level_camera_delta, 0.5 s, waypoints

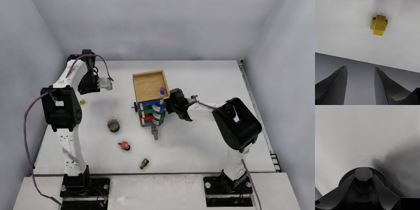R 53 815 525, -14 70 70, 15 72 -68, 16. L -380 759 556, -24 97 11, 15 15 -98, 29. Camera 852, 1 85 53, 100 -1 0

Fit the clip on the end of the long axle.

R500500500500500500484 L499524482482510504501
